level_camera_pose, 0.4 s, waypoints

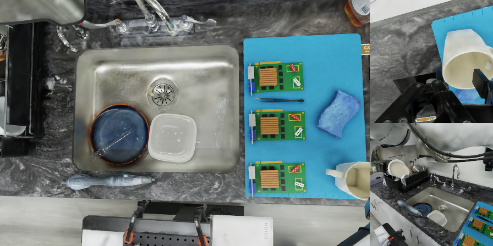R 357 706 -123, 9 94 32, -96 0 27, 45. Camera 865, -13 99 8, 99 13 0
R589676219509594532404500527045

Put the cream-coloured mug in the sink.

R592677221508594533403499526045
